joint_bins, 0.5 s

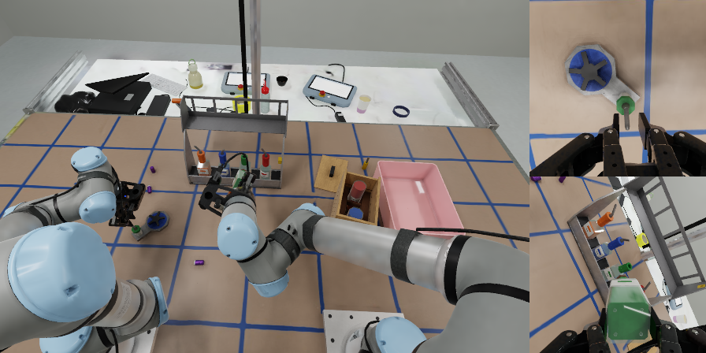R joints 139 -90 128 -175 -125 -36, 375 13 296, 81 7 -58, 56 -40 73, 47. L joints -64 -78 -138 -53 90 116, 355 402 105, -1 0 -100, -100 1 1, 26. Camera -110 -63 949, 63 1 -78, 4 -100 1

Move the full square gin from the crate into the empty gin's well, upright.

128 128 128 128 128 128 17 112 97 167 59 90 75 74
